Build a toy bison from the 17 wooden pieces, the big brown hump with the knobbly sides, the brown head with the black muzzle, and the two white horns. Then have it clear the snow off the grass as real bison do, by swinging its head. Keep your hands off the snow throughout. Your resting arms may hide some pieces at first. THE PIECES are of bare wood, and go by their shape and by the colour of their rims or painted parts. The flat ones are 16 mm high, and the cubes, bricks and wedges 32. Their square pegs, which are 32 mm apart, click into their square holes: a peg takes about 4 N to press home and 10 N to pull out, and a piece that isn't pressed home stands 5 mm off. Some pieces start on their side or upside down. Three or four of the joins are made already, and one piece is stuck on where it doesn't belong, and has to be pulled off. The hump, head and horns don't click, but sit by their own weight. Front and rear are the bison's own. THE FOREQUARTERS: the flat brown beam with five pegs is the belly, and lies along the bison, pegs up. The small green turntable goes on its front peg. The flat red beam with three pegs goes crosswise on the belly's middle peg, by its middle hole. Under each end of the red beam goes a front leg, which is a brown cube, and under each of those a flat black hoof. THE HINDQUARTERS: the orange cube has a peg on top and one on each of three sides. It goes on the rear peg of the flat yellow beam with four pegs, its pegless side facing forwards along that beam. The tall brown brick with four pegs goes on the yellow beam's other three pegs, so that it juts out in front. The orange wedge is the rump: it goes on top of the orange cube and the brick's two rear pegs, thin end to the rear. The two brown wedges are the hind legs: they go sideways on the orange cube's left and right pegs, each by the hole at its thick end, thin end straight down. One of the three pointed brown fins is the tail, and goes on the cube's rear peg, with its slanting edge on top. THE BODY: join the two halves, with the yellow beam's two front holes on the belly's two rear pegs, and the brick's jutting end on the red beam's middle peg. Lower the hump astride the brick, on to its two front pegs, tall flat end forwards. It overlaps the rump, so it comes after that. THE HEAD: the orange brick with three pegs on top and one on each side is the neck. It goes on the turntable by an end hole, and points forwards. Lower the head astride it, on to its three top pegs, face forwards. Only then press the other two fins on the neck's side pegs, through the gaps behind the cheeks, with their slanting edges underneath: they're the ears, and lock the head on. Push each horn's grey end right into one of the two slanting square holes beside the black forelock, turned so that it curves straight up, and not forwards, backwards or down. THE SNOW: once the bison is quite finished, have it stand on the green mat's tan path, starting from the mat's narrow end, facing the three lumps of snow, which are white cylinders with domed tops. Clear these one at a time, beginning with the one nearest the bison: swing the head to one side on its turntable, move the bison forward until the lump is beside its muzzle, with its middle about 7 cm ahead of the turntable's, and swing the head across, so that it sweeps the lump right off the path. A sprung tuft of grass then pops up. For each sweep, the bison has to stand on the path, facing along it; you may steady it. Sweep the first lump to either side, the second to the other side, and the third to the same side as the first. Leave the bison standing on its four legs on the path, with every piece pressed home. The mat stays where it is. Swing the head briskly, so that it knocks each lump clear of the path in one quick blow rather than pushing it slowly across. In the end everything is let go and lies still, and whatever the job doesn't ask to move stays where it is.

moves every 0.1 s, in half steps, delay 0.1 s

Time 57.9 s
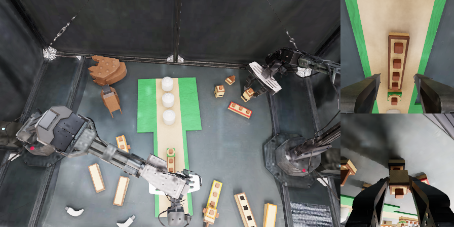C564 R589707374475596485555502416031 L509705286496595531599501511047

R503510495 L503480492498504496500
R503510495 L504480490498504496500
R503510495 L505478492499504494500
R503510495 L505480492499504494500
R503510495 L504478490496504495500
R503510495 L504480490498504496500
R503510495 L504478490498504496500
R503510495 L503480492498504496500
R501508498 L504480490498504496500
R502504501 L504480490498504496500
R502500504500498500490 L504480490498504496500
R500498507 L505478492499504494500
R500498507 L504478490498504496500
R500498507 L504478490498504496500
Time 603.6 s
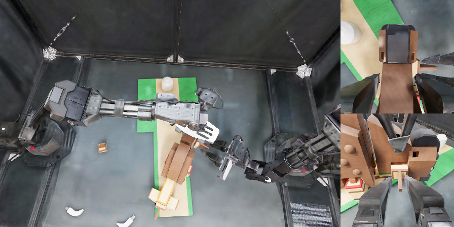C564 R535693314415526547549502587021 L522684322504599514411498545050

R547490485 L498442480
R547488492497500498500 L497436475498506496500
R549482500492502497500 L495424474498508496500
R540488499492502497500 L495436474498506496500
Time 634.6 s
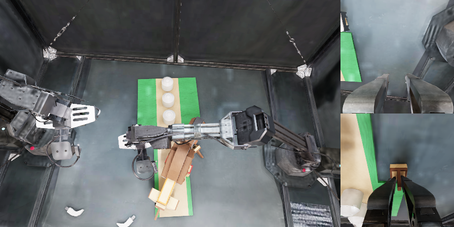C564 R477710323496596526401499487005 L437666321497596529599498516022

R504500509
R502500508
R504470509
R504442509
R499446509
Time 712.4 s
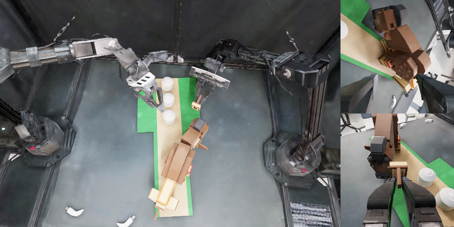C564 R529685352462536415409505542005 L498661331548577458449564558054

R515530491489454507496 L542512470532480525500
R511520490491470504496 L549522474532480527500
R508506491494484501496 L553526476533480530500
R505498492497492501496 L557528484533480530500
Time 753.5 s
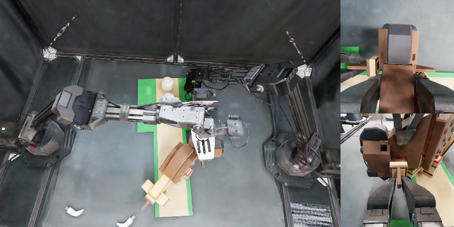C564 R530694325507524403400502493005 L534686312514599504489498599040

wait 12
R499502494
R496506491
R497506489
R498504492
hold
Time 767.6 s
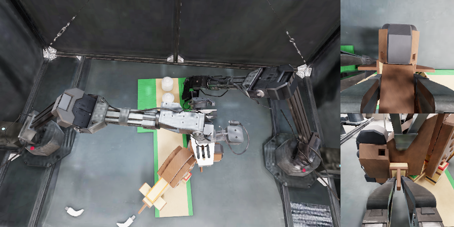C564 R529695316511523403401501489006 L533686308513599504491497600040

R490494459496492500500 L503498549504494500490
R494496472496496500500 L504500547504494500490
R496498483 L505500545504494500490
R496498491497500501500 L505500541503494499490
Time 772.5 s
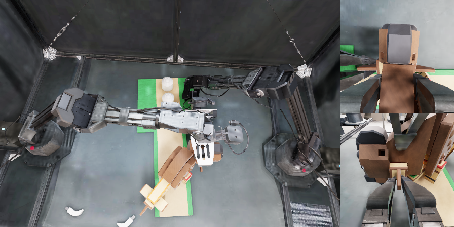C564 R529695316508522403400501492006 L533686309513599504491497600040

R500496488 L500500512503498499490
R500496481500498500500 L500500514
R499496476502494501500 L502500520
R497496470502492501500 L501500524504496500490
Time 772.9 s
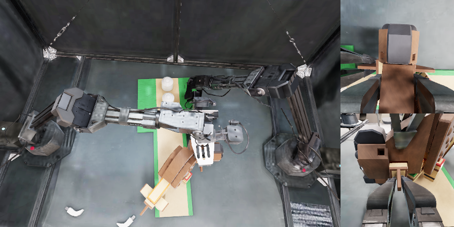C564 R529696316505521402400501496006 L533686309513599504491497600040

R499496464500492500500 L503500530507496500490
R499498457500488500500 L502498534507496500490
R498498450500486500500 L503498537507494500490
R498498450500486500500 L502500539507494500490
R498498450500488500500 L503498537507496500490
R499498452501488498500 L504498538507496500490
R499498452500488500500 L503498537507494500490
R498498454500488500500 L503498540507494500490
R498498454500488500500 L503500540507494500490
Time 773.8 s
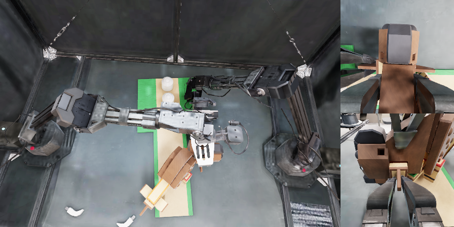C564 R529696316505521402400501495006 L533686308513599504491497600040

R499498452500488500500 L503500540507494500490
R499498452500488500500 L503500540507494500490
R500500455501488498500 L503502540507494500490
R498498454501488498500 L503500540507494500490
R499498452500488500500 L503502540507494500490
R500498455500488500500 L503500540507494500490
R500498455500488500500 L503500540507494500490
R499498452501488498500 L503500540507494500490
R500498455501488498500 L503500540507494500490
R500500500500500500500 L500500500500500500490
hold
R500500496
R500500493
R500500493
R500500496
R501500498
R500500500
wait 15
R501500498500500500490
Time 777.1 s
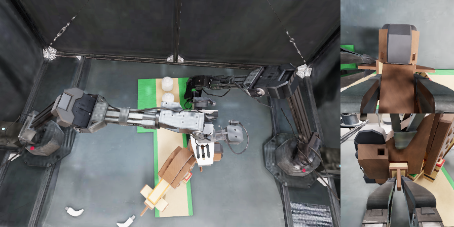C564 R529696316505521402400501495006 L533686309513599504491497600040

hold
hold
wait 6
R499500497504506500496
R500500496509510501496
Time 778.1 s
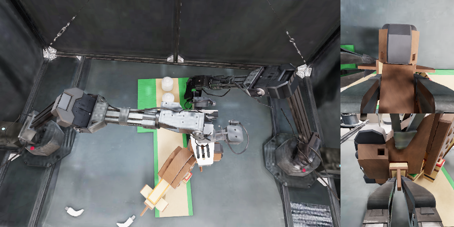C564 R529696316505521402400501495005 L533686309513599504491497600040

R500498496509508501496
R498498499504504500496
hold
hold
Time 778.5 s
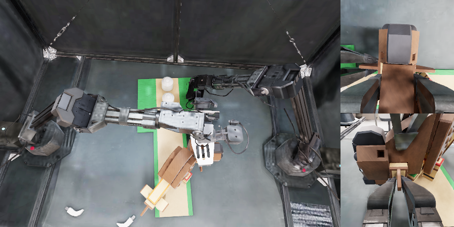C564 R529696316502524403400501499005 L533686309513599504491497600040

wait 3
R500500493 L500500507
R499500483498498499496 L501500513503498499490
R498498477497494501496 L502500520
R496498472497492501496 L501500524504496500490
R497500467497492501496 L502500527504496500490
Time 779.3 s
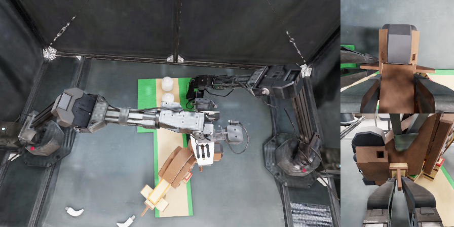C564 R529695315501525403400501499005 L533686309513599504491497600040

R496500462497490501496 L501500532506496499490
R494500456496488500496 L503500533506496499490
R497498456496488500496 L503500533506496499490
R496500457496488500496 L501500532504496500490
R496500457496488500496 L501500532506496501490
R496500457496488500496 L501500532504496500490
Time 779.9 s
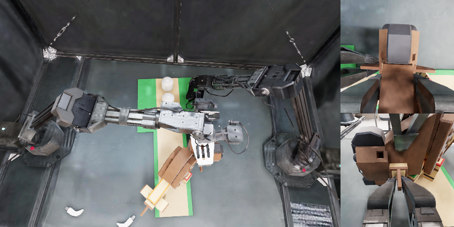C564 R529696315501525403400501499005 L533686309513599504491497600040

R496500457496490500496 L503500533506496499490
R498500458497490501496 L505502534506496499490
R495500459497490501496 L502502534504496500490
R498500458496488500496 L502502534504496500490
R498500458496488500496 L501502532504496500490
R495500459497490501496 L501502532504496500490
R495500459497490501496 L501502532504496500490
R495500459497490501496 L503502533506496499490
R498500458496488500496 L503500533506496499490
R500500500500500500496 L500500500500500500490
L500500500
hold
hold
R499500497
R500500500
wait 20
R501502506500502500496 L499500497
R503502511 L500498493
R502502515500504500496 L500500493
R503502518 L499500490497502501490
R502502523503506499496 L499500487
R502502523 L499500483
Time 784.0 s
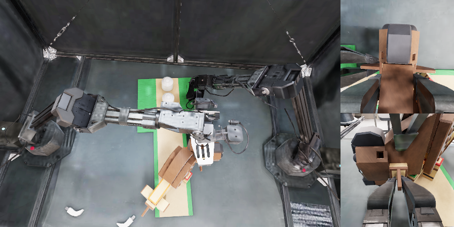C564 R529695316501525403400501499005 L533686309513599505491496600040

R503502518 L500500486
R502502515 L498500480
R503502514 L499500478
R503502514 L500500481
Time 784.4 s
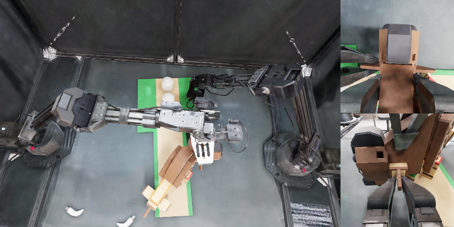C564 R529696316500525403400501500005 L533686310513599505491496599040

R503500514 L498500480
R502500515 L499500478
R503500514 L498500480
R503502514 L498498480
R503502514 L499500478
R503502514 L499500478
R503500514 L498500480
R503500514 L499498478
R503502514 L499500478
R503502511 L499500478
R503502511 L499498476
R503502511 L499498478
R503502514 L499500478
R503500511 L500500486
R500500504 L501500491498502499490
R502500501500500500496 L500500496500500500490
R501500503 L499500494
L500500496500500500514
L500500496500500500514
L500500496498500499511
L500500481
L501498479
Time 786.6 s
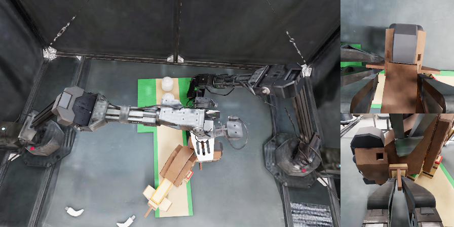C564 R529696317500526403400501500005 L533686312512599506489495599053

L498500480
L499500478
R499500502498500499516 L498500480
R499498502500500500516 L498498480
R499500502500500500512 L497498479
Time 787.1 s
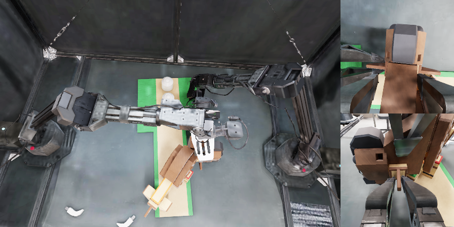C564 R529696317500526403400501500008 L533686313513599506489495599053

L495498474
L495498474
L495498474
L495498474
L495498474
L495498474
L495498474
L495498474
L495498474
L495498474
L496498472
L495498474
L497498475
L497498475
L496498476
L497498475
L497498475
R499492528 L497498486
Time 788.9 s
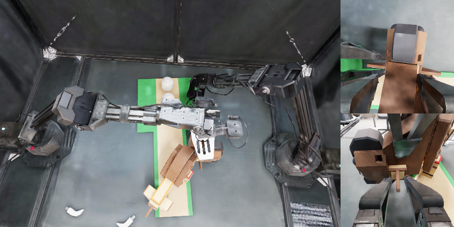C564 R529696317500526403400501501020 L533686313513599506489495599053

R498486556 L498498496
R499482577 L497498493
R502482588 L496496483
R504490569 L494472472498508499500
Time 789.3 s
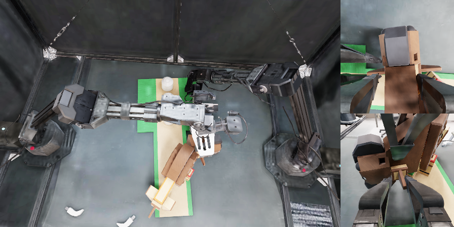C564 R528694322502526403400501498020 L533687316513599506487495599053

R505496541 L491452466498508499500
R504500519 L490436463498508499500
R503502514 L493436462497508498500
R503502514 L494446461497508498500
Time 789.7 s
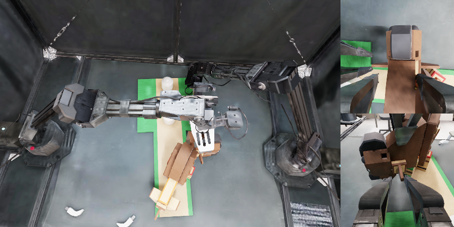C564 R528692329501525403400501499020 L532680318512599507486495599053

R503502514 L497472460497510498500
R504502512 L497484460497510498500
R501502513 L497486456496510500500
R503502511 L495480455496510500500
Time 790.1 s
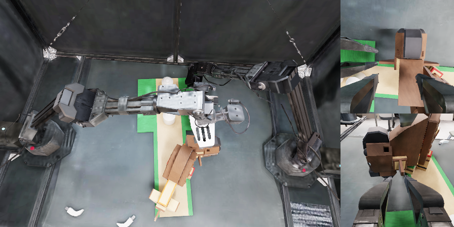C564 R528692329501525403400501499020 L531675319512599507485495599053

R502502508 L496480453496510500500
R502502508 L496488453497512501500
R502502508 L499490452497512501500
R502502508 L499494452497512501500
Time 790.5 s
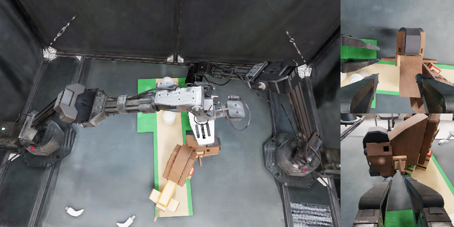C564 R528692330501525403400501499020 L531670319513599507485495599053

R503502507 L499500452497510501500
L499502452496510500500
L499506452494510501500
L500508451496512502500
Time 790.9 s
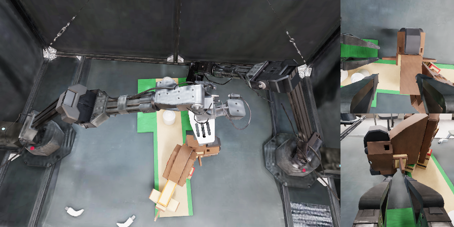C564 R529692331500526403400501500020 L531669320513599507485495599053

L499506452497510501500
L501508453497510501500
L500508451496512500500
L497506451496510500500
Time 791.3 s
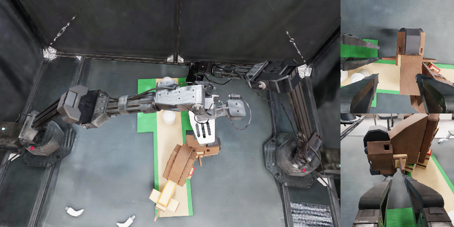C564 R529692331500526403400501500020 L531669320513599507485495599053

L497502451496510500500
L497492451496510500500
L497490451496510500500
L499492452497510498500
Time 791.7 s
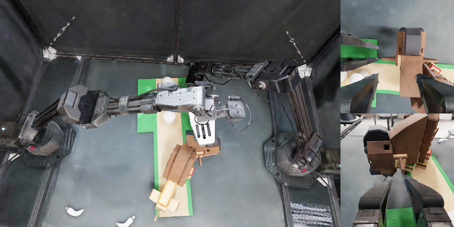C564 R528692331500526403400501500020 L531670319512599507485495599053

L499504452496510500500
L499506452496510500500
L497504451496510500500
L497498451496510500500
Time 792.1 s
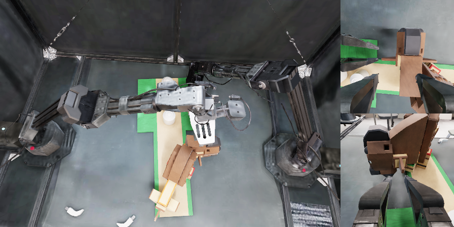C564 R528692331500526403400501500020 L531670319512599507485494599053

L497492451496510500500
L497490451496510500500
L499498452496510500500
L500508451496510500500
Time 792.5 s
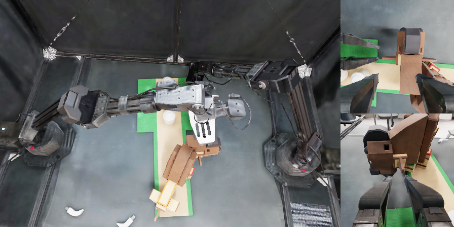C564 R528692331500526403400501500020 L530669320513599507485495599053

L500500500500500500500
L500500500
L499496490
L501498468497506498500
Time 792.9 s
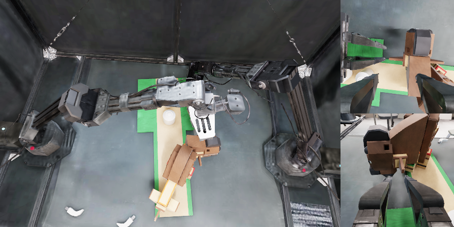C564 R528692331500526403400501500020 L530669325512599509481493598053

L503500450497510498500
L501498446497510498500
L499498445496510500500
L499494445496510500500
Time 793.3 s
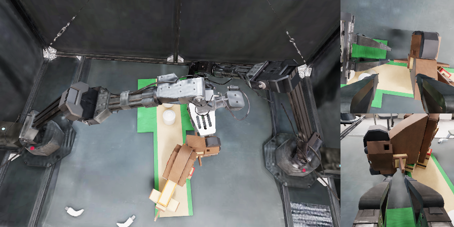C564 R528692331500526403400501500020 L531670327512599510480493598053

L501492446497510498500
L501498446497512498500
L501500446496512500500
L499496445496512500500
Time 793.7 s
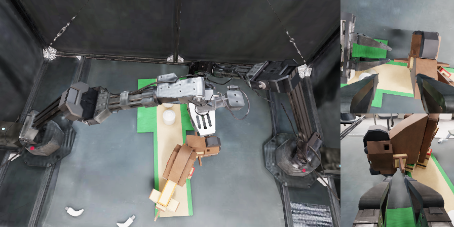C564 R528692331500526403400501500020 L531670327512599510480493598053

L499494445497510498500
L501498446497510498500
L501496446497512498500
L499490445497512498500
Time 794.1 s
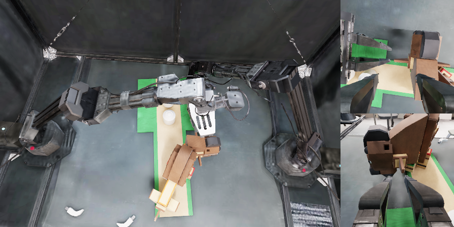C564 R528692331500526403400501500020 L531670327511599510480493598053

L499490445497512498500
L499490445495510497500
L500490443494510499500
L499490445497512498500
L501490446497510498500
